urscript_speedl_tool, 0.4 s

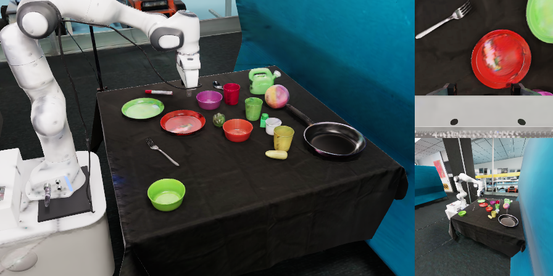R -85 643 1283, -5 100 0, -26 -1 97, 80. Camera 850, 0 57 82, 100 1 0

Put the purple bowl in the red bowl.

speedl(in_tool([-0.062, 0.068, 0.043, -0.08, -0.04, 0.18]), a=5)
rq_move(142)
